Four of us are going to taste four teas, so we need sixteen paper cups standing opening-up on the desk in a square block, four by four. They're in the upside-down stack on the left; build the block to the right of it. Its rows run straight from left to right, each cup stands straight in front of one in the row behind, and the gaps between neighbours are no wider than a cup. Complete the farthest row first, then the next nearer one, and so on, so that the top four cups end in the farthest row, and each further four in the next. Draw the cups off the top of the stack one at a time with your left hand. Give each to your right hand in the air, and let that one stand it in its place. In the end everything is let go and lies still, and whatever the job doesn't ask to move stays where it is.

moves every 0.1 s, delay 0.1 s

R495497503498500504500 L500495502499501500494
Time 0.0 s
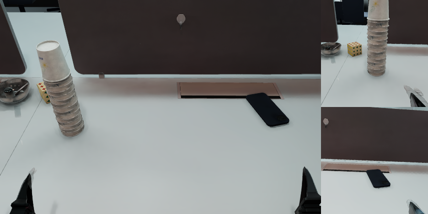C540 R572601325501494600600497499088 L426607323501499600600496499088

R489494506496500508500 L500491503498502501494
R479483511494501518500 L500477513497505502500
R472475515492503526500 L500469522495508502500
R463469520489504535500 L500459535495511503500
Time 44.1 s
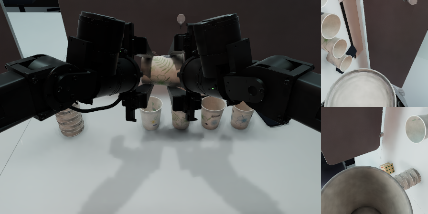C540 R500577368460542581499589454067 L494576367543543580500412548056

R498498500500499501492
R498499500 L500499500500500500527
L500500500500500500527
L494499496500500500517
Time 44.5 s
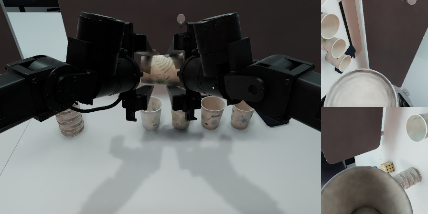C540 R499577368459542581499588453067 L493575367543542580499412547080

R499500501 L489497493
R497506504503498495490 L477494493501501501500
R494512506506495489490 L467496493
R491526509512488476490 L456499500505506512500
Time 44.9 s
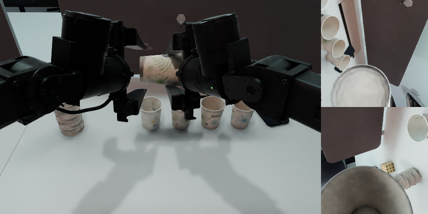C540 R498580370458541581509591458067 L483573365543541581500411545081

R489537511517484466490 L451501505510511521500
R487547513522479456490 L446508512516517533500
R486551514525476450490 L444513517521522541500
R485555514528474447490 L442517521525526548500
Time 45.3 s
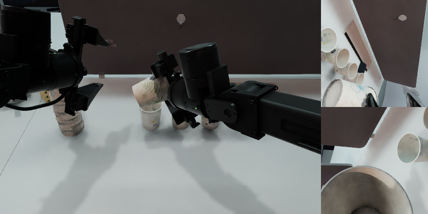C540 R493599375458542580562578491067 L460576370541542581542413524081

R486556514529473446490 L441518523528529552500
R487555513527474448490 L443520525529530554500
R488552512526476452490 L446520525529530553500
R492545509521481462490 L454516524527527548500
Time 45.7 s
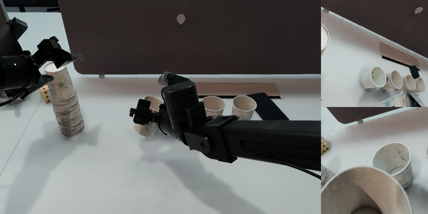C540 R489619379458543580590532531067 L439584378541543580584448484081

R494541506517485469490 L460513523525525543500
R497527503511491482490 L473509517518519532500
R499519501506496492490 L483506511513515523500
R500508501503499498490 L493502505508509512500
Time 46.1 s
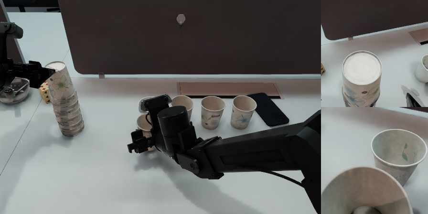C540 R487631380457542580589502546067 L425589385542543580590495456081

R500503500 L500501501503505505500
hold
hold
R501501499 L502501499
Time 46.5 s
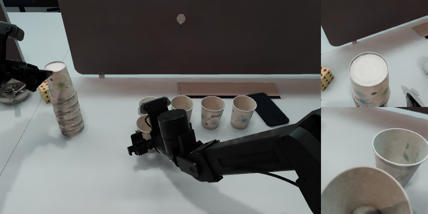C540 R487632380457541581589502546067 L424589385542542580589498454081

R501502499 L502501499
L502501500
hold
hold
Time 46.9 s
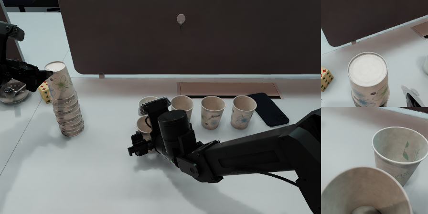C540 R487632380458541581589501546067 L425590385543542580588498453081

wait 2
R500502500 L503504506
R500505500 L507508512
R500507500 L510515522
R500509500 L513517528
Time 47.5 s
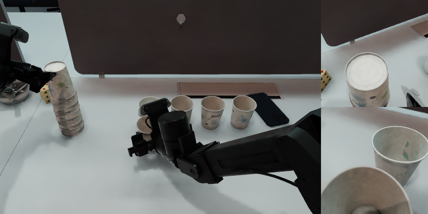C540 R487633380458541581589501546067 L427593389544543579588499452081

R500505501500500500520 L511516526501498500493
R500504500499500499520 L508511521501498500493
R501503499499500499514 L502503512502498500470
R502502498 L499499505502498500474
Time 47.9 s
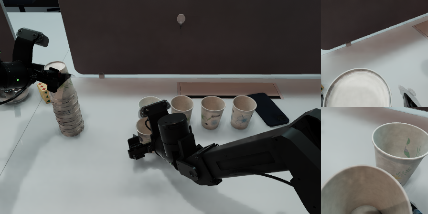C540 R487634380458541581589501546085 L432599397544543579587499451060

R503497495 L498494502501498499485
R504492492 L498491501500499499494
R506482489 L498477500500499500494
R508479487 L499465499500499500494
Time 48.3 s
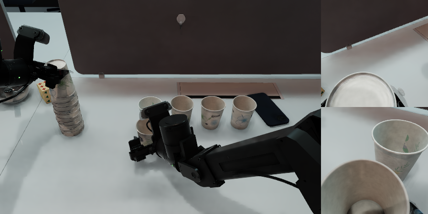C540 R489631377458541581589501546086 L431593397544542579588499452055

R509476487 L499458498500499500504
R509474487 L499456497
R509471487497501503500 L499462497498498499500
R509469487496503505500 L500471497497498498500
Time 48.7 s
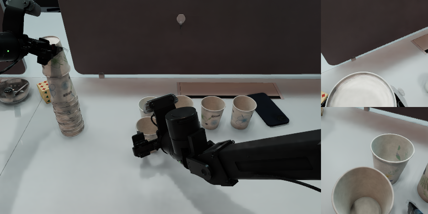C540 R492621373457540581589501546086 L431576397544540580588501452055

R510467486492506512500 L507488494493495492500
R511467485490509517500 L514498491490493487500
R512465485486512524500 L526501486487489479500
R512464485484514528500 L533499481486485474500
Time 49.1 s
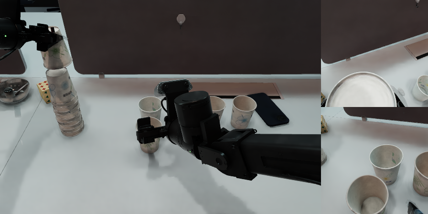C540 R496608368458541581591523536086 L437574394544543579590483459055

R512463484482516533500 L541499478484482468500
R512464484481517535500 L545499477482480465500
R512465484480518537500 L549502476480478462500
R512466484480519538500 L550504475479477460500
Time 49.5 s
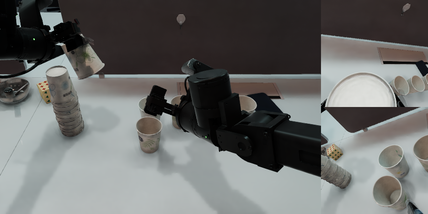C540 R500593363458540581576564508086 L457575384545543578580441486055

R511469485480519538500 L551505474478477460500
R511470486480519538500 L550505474479476460500
R511474488480518535500 L547505476480477462500
R510476488482517532500 L543504478481478464500
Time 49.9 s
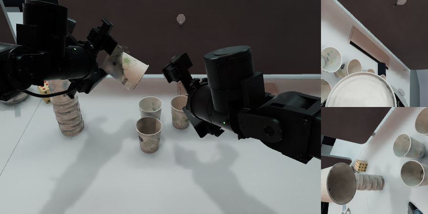C540 R504580357458540581532590472086 L481578373545543578538412527055

R508481490484514528500 L536504482484480469500
R507484491486512524500 L531504484486483472500
R506489494490509517500 L520502490490487480500
R504493495493506512500 L512501495493490486500
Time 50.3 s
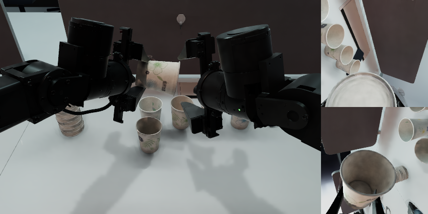C540 R505574355458541581505590457086 L493578367545543578507411545055

R503497497496503506500 L504501500497493493500
R502498498498502502500 L500500502499495497500
R501499499 L498499502500497499500
L498500502
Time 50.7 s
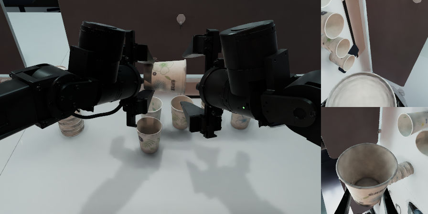C540 R506573354459541581499589454086 L494579367544543579500412548055

L498499502
L498499502
L498499501
hold
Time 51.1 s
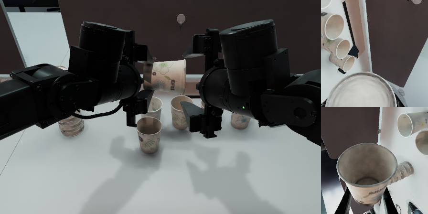C540 R506573354459542581499589454086 L494579367543543580500412547055

hold
hold
hold
R497503507
R494507514
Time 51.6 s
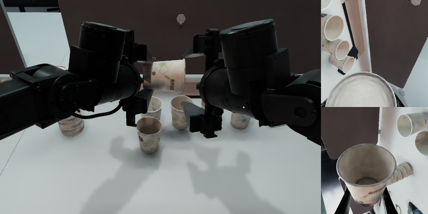C540 R505574355459542581499589454086 L494579367543543580500412547055

R488513525
R484515531
R485512528
R488508522
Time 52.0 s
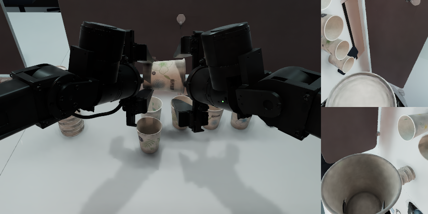C540 R500580365460543581499588453086 L494579367543543580500412547055

R493502512502498501473
R497500505502498501473
R498499502501499501484
R498500501500499500493
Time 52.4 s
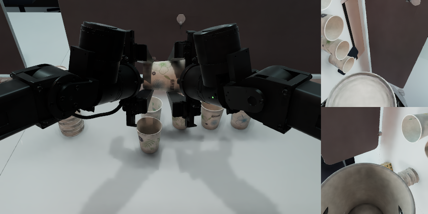C540 R500580367459542581499589454066 L493579367542543580500412547055

R499500500500499500493
R499501501500499500493
L500500500500500500527
L500500500500500500527
L495499497500500500518
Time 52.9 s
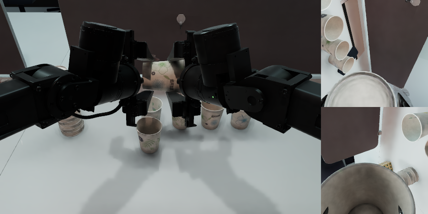C540 R499580367458542581499588453066 L493579367542542580500412547079

R501500501 L490497494
R504501504503498494490 L477495493500501501500
R507503507506495489490 L467497494500501502500
R511515512512489477490 L455500501505506512500
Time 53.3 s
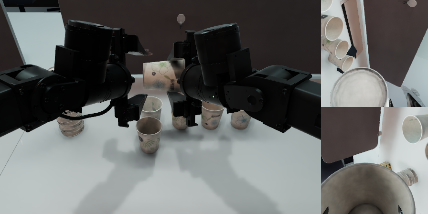C540 R500581369458542581505590457066 L486576365543541580498411546081

R512526515517483467490 L450502506510511521500
R513540516521478456490 L445508514517517533500
R513547517525475450490 L444513518521522541500
R512553516527473447490 L442517522525526548500
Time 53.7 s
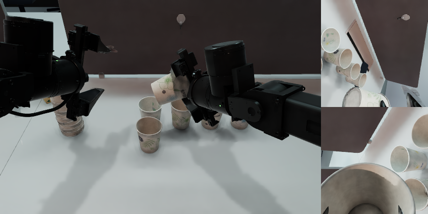C540 R507598375459543580563577491066 L461579370541542581543413523081

R510555515528472446490 L441519525528528552500
R507554512527474450490 L442521526528529554500
R504553509526475453490 L444521526528529553500
R501546505521480463490 L453517524526527548500
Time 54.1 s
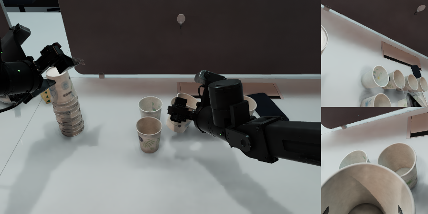C540 R511619379459543580590530530066 L439587378541543580584448484081

R499540503517484471490 L459514523525525543500
R499527502511491483490 L472510517519519532500
R499518501506495492490 L483507511513514523500
R499506501503498498490 L493502506507508512500
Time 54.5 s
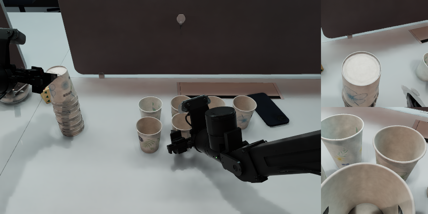C540 R510632380458542580589501546066 L425593385542543580590495456081

L498501502503504505500
L501500501
hold
hold
